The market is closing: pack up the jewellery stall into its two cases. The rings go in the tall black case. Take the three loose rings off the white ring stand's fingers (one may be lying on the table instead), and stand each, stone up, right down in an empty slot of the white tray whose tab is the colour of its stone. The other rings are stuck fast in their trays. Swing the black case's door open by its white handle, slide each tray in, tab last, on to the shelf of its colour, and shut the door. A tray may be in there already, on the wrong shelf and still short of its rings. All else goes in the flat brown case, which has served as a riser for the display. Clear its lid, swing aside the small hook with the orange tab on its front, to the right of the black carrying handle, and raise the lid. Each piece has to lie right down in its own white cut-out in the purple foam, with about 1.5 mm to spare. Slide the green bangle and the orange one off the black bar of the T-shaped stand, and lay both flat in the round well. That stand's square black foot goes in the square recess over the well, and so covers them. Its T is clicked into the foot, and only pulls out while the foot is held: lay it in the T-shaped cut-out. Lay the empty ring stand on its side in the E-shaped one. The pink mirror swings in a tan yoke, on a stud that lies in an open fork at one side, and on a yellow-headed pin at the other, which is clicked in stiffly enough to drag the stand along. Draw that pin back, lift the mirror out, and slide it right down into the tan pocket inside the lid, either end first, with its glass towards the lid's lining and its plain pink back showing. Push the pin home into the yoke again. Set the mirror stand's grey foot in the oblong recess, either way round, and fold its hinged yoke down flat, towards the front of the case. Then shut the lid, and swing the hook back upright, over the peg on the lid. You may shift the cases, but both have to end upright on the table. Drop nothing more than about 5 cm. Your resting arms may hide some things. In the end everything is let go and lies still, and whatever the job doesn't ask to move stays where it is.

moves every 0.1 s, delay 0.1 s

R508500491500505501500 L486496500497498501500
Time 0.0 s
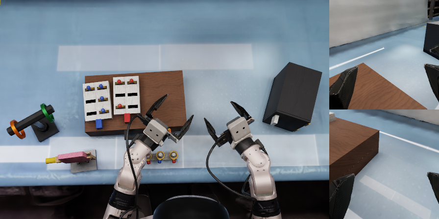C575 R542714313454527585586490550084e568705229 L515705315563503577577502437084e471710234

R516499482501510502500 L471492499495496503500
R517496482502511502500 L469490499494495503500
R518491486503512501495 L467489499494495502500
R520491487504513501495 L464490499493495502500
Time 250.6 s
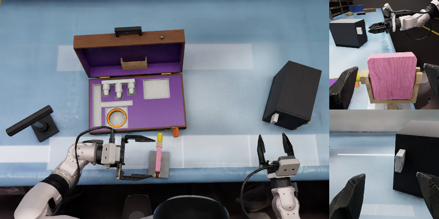C575 R577712296495508600600500505059e582687210 L497704278599510494494500400083e435678245

L510502498
L510502497
L507502497499501500460
L504502498499501500460
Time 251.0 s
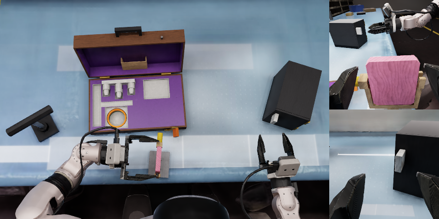C575 R577712296495508600600500505059e582687210 L500704278599510494494500400077e435678246

L503501498499501500460
L502501498499500499460
L502502498499500500460
L502502498499500500460
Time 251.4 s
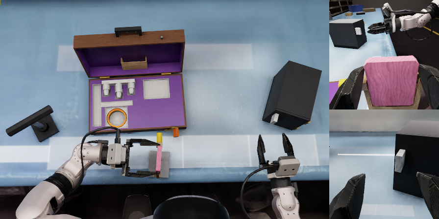C575 R577712296495508600600500505059e582687210 L500704278599510494494500400066e435678246

L501502498
hold
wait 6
R493500500497497503500
R485500500494494506500
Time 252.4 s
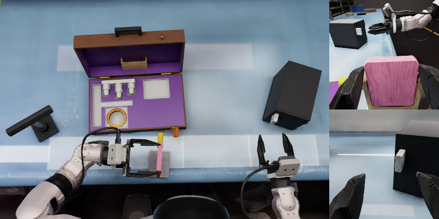C575 R577712296494508599600500506059e583686210 L501704278599509495495500400066e435678246

R480501500491492509500
R479501500490492511500
R479501499490492511500
R479501499490492511500
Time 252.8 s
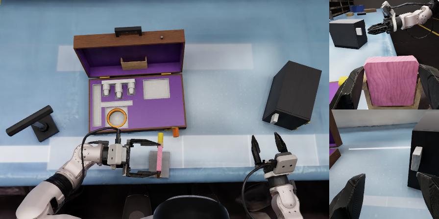C575 R571712296485516597599510514059e585683211 L501704278599509495495500400066e435678246

R479501499491492511500
R480501500491492511500
R480500500491492511500
R479500500490491510500
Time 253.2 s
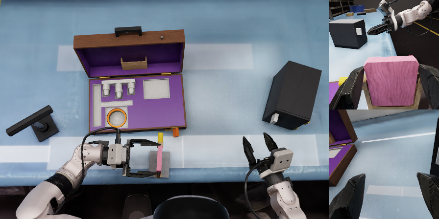C575 R564712295472525593594525522059e587680213 L501704278599509495495500400066e435678246

R479500499490491510500
R479500500491492510500
R480500500491492511500
R480500500491492511500
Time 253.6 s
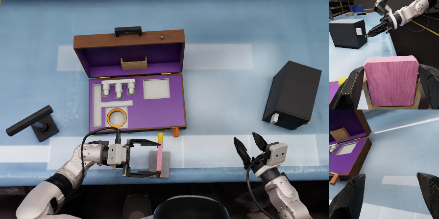C575 R557712295461530587589537527059e589678216 L501704278599509495495500400066e435678246

R480501498490491510494
R479500498490491510494
R479501498490491510493
R479501498490492511500
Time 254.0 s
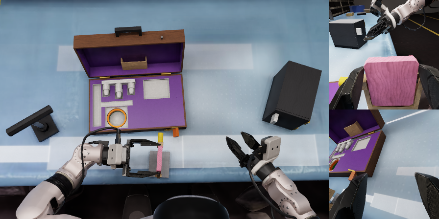C575 R551712295449534579581550531054e591677220 L501704278599509495495500400066e435678246

R480501498490492510495
R481502498490492510500
R481502498490492510495
R482502498489492510500
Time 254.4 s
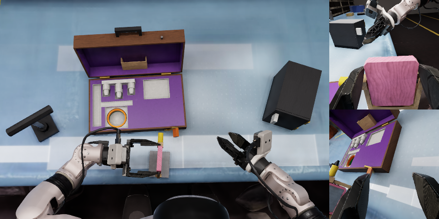C575 R543712295437534570571562533048e591678225 L501704278599509495495500400066e435678246

R481501498489492510500
R481501498490492510500
R481501498490492511495e494515512
R481501498490492511495e493516513
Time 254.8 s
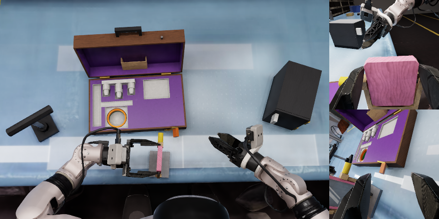C575 R537712295427534559560573533045e590680230 L501704278599509495495500400066e435678246

R481500499490492510494
R482498500490492509500
R481500499489492510495
R481499498490492511500e489516515
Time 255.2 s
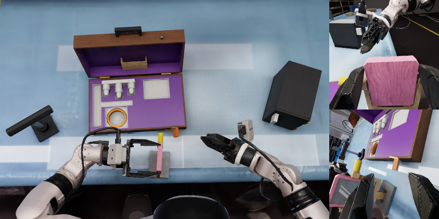C575 R530712295418531548549582529038e588685235 L501704278599509495495500400066e435678246

R481499498490492511500e487518515
R481497499491491511500
R483497501491491509500
R481497500490491511500
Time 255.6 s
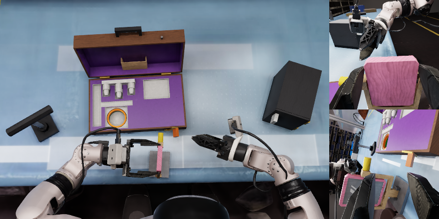C575 R523712294411526537536590524036e584690240 L501704278599509495495500400066e435678246

R480498498490492511500e483514516
R480497499490492511500e480516516
R481496499491492510500
R484497502492492508500
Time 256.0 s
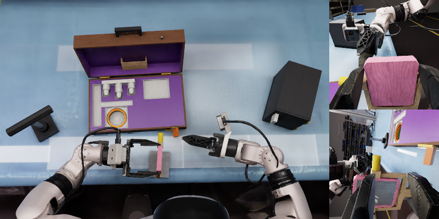C575 R516712293405517525522596515036e579694246 L501704278599509495495500400066e435678246

R483497500492492509500
R484498499493492508500
R486498499494493507500e481508512
R491498499497496504500e484508507
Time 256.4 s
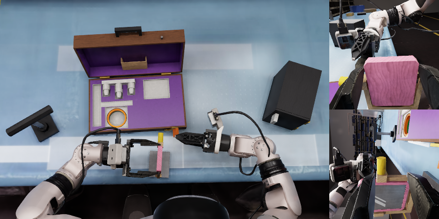C575 R511712294402511516512599508036e574695252 L501704278599509495495500400066e435678246

R493496501497497504500
R496496503498497503500
R490496501497495505500
R489496499497495506500
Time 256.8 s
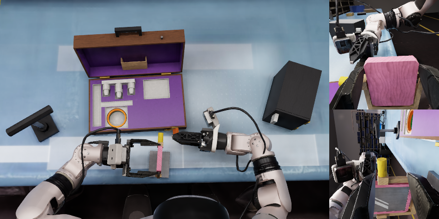C575 R509712294401507512507600504036e570697254 L501704278599509495495500400066e435678246

R490496499497495505500
R493496499499497503500
R495496500
R496495500
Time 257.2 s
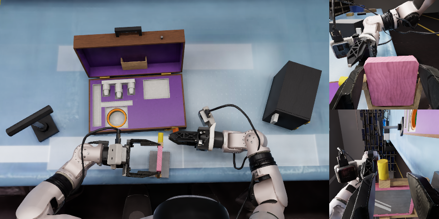C575 R507712294400503509503600501036e568697256 L501704278599509495495500400066e435678246

R496495500
R497495500
R497495500
R497496500
R498497500
R499498500
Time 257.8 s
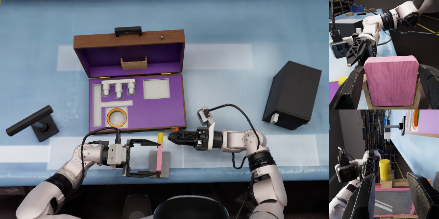C575 R506711294400503508503600501036e568697257 L501704278599509495495500400066e435678246

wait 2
R494497500501499500500
R490495501
R488495501502499500500
R490496501502500500500
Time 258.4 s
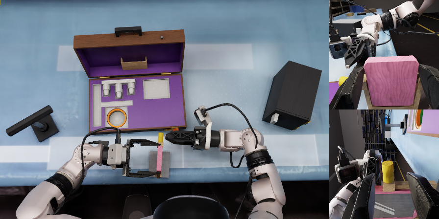C575 R504710294400502506503600502036e567697257 L501704278599509495495500400066e435678246

R493497502
R494498502
R494499502
R492499502e490505500
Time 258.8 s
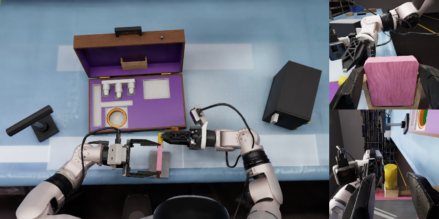C575 R501710293400503506503600504036e565698257 L501704278599509495495500400066e435678246

R492499502e489505500
R497501502501500499464
R502505502500500497464
R502504501500500498478
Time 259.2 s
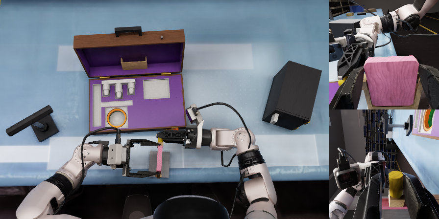C575 R498709294400502506502600505018e562699258 L501704278599509495495500400066e435678246

R501500501500500500487
R501500501500501500488
R501500501500501500488
R501499504
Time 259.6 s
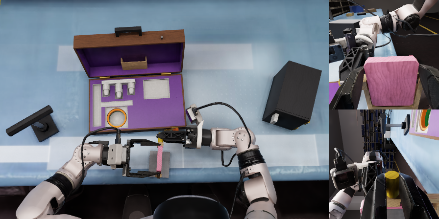C575 R499710294400503506503600504013e562699258 L501704278599509495495500400066e435678246

R501499506
R501499508
R501499510
R501499511
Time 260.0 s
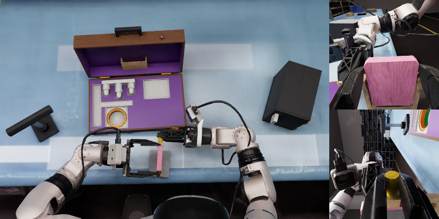C575 R499710295400503505504600504013e562698259 L501704278599509495495500400066e435678246

R501498512
R502498511
R502499507
R501499503
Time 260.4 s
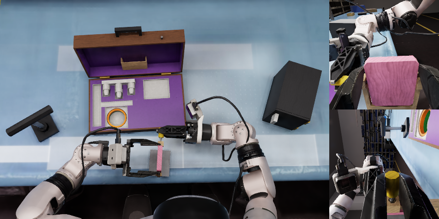C575 R499710297400503506503600503013e561696261 L501704278599509495495500400066e435678246

R500499503
R500499503
R500499502
hold
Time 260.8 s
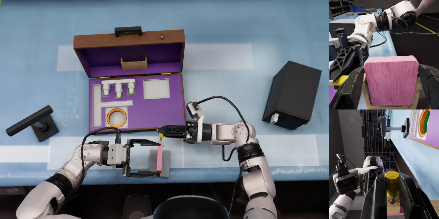C575 R499710298400503506503600503013e561696261 L501704278599509495495500400066e435678246

hold
hold
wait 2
L500495500
L500490500
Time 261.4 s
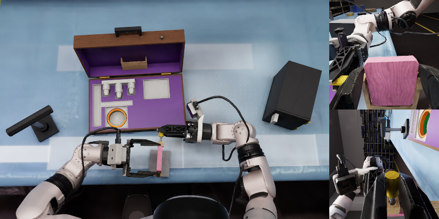C575 R499710298400503506504600504013e561696261 L501704278599510495495500400066e435678246

L501485501
L502481502
L501477504503499496490
L500477505503499496490
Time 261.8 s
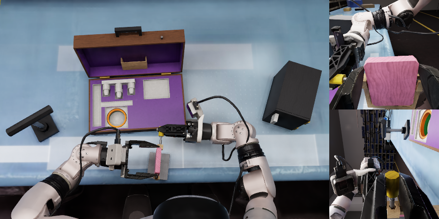C575 R499709298400503507503600505013e561696261 L500703277599513493494497400066e434675245

L498478505503499496490
L496478505503499496490
L495478505503499496490
L495478505503499496490
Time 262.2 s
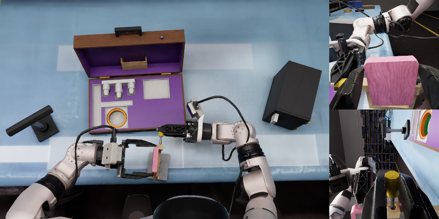C575 R499709298400503507503600505013e561696261 L498699277599513493493496400066e433672244

L495479506504499496490
L494479506504499496490
L494480506504499496490
L493480506504499497490
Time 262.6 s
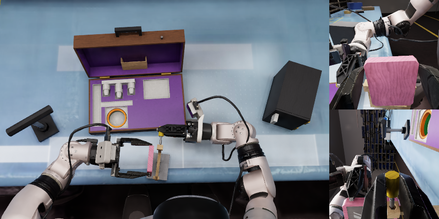C575 R499709298400503507503600504013e561696261 L495695277599513493493496400066e432668243

L492479506504498497490
L491479507504498497490
L488484515504492496490
L485489523504486496490
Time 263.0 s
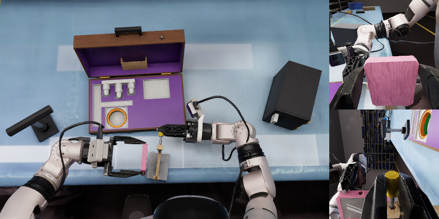C575 R499709298400503507503600504013e561696261 L491691278599512494495496400066e431665242

L483492532504479497490
L483493536505476497490
L484493537505475497490
L484494537505475498490
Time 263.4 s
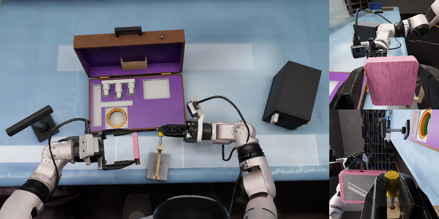C575 R499709298400503507503600504013e561696261 L486691286598512514515496401066e431664240

L485494537504475498490
L486494537504475498490
L487494537504475498490
L489494537504475498490
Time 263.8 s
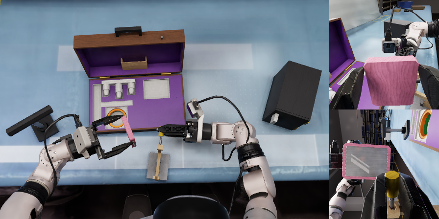C575 R499709298400503507503600504013e561696261 L481692297590512541542498409066e431664240

L491495536504476498490
L494495535504476499490
L495494533504477499490
L497493531504479499490
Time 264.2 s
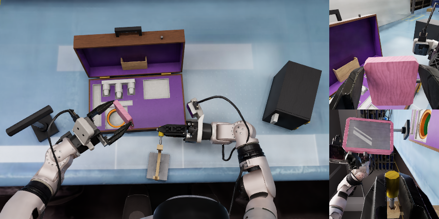C575 R499709298400503507503600504013e561696261 L478693308575513565566499425066e431665241

L498493529504481498490
L499493528504481498490
L499492529504480498490
L500492532504478499490
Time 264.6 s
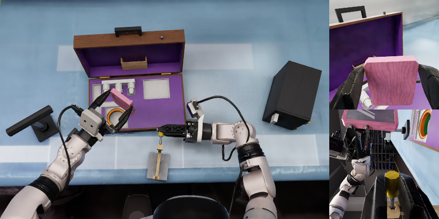C575 R499709298400503507503600504013e561696261 L477695318558513581581499442066e432669243

L502492533504477499490
L502493533504476499490
L503493533504476499490e516526523
L503493533504476500490e520525525
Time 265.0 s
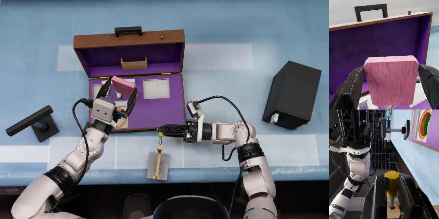C575 R499709298400503507503600504013e561696261 L478696328535513593594500465066e435675249

L500489523504483500490
L499485521505485500490
L500487520505486499490
L505487521505486498490
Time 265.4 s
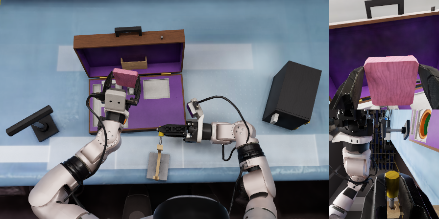C575 R499709298400503507503600504013e561696261 L479698335515514598599502485066e441682256

L501488516504489499490
L502488512504491499490
L503487511505492498490
L506487511505493498490
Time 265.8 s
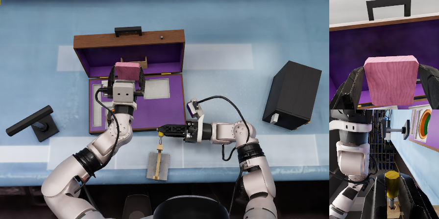C575 R499709298400503507503600504013e561696261 L480698340503513599600503496066e446684260

L505487511505494498490
L505486510504494498490
L505486510504494498490
L504486507504496498490
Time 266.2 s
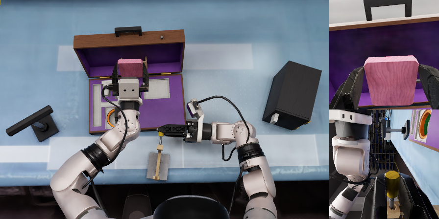C575 R499709298400503507503600504013e561696261 L481698343496513599600503504066e450686263

L503487505505497498490
L502485503505499498490
L503485503505499497490
L503484503505500497490
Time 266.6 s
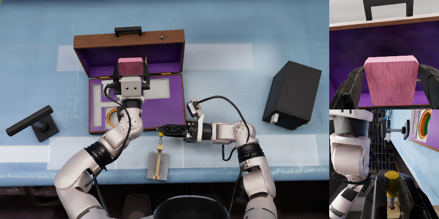C575 R499709298400503507503600504013e561696261 L481699344494513599600504506066e451686264

L504485503505500497490
L503487502504500498490
L502491502503500498490
L502495501
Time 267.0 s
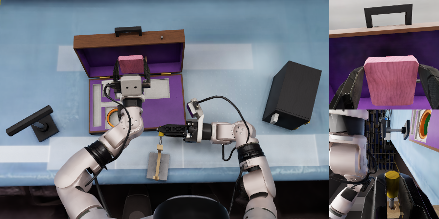C575 R499709298400503507503600504013e561696261 L482696344494510599600502506066e452686265

L500497501
L500499500
hold
hold
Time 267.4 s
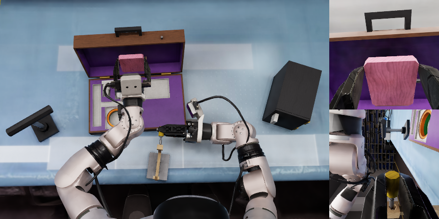C575 R499709298400503507503600504013e561696261 L482695344494509599600501506066e452686265

hold
L499501508
L499502515
L497503520501499500490
L496504519
L496503516
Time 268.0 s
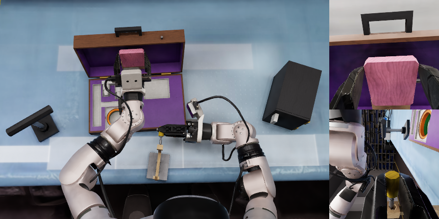C575 R499709298400503507503600504013e561696261 L482695349494508599600500506066e455686267

L497502513
L498502510
L498502509
L498501506
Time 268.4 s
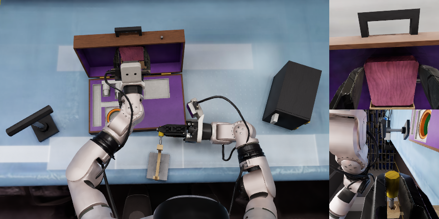C575 R499709298400503507503600504013e561696261 L482696353493508599600500507066e458686269

L499501503
L500504501
L500507500
L500510499
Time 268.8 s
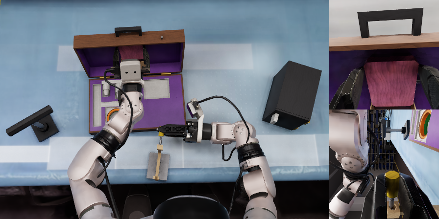C575 R499709298400503507503600504013e561696261 L481696354493507599600500507066e459686269

L500512498
L500515499498500501490
L501517499497500501490
L501518499496500501490
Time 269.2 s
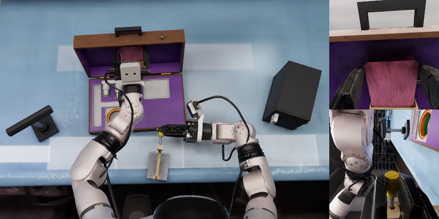C575 R499709298400503507503600504013e561696261 L481699354493508599600500507066e460687269

L500517499496500501490
L500515500496501501490
L500512499
L500512499
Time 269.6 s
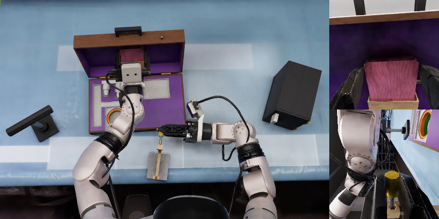C575 R499709298400503507503600504013e561696261 L481702355494511599600501506066e461688269

L501514499497500500490
L500515499496499500490
L500513499497500500490
L500511498
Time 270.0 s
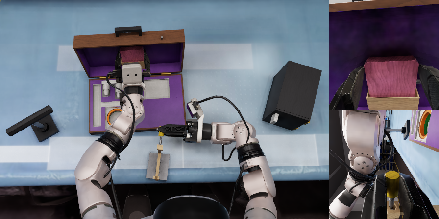C575 R499709298400503507503600504013e561696261 L481705355493512599600501507066e462688269

L500508498
L500506499
L501506499
L500505499
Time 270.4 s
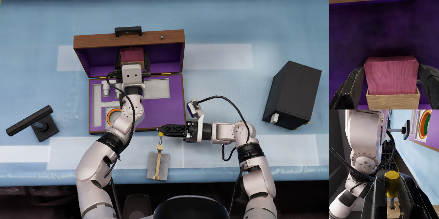C575 R499709298400503507503600504013e561696261 L481706355494513599600501506066e462689269

L501505498
L501504499
L500502499
hold
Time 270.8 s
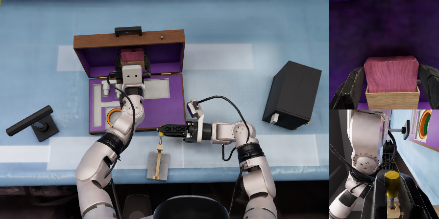C575 R499709298400503507503600504013e561696261 L481707354494514599600501506066e462689269

L501501500499500500515
L501501500499500500515
L501501500499500500513
hold
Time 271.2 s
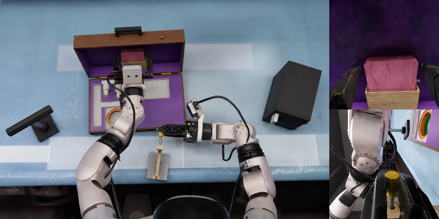C575 R499709298400503507503600504013e561696261 L482707354494514599600501506078e462689269

hold
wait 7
L501495486
L501490473
L500489463500506500500
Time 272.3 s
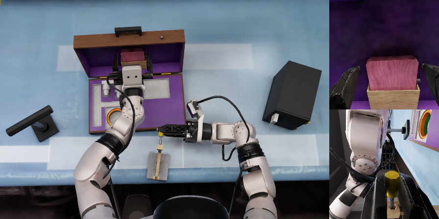C575 R499709298400503507503600504013e561696261 L481706352493514599600501507079e460689268

L500491462499511501500
L497496465499517501500
L498500467498521501500
L497503469498522501500
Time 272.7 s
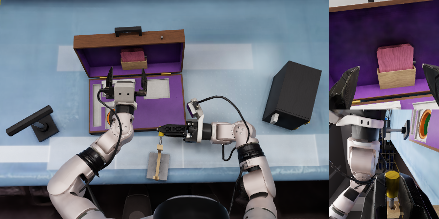C575 R499709298400503507503600504013e561696261 L479704340505516599600504494079e447686260

L498503470498522501500
L500504472498521500500
L500504474498520500500
L500505476499519501500
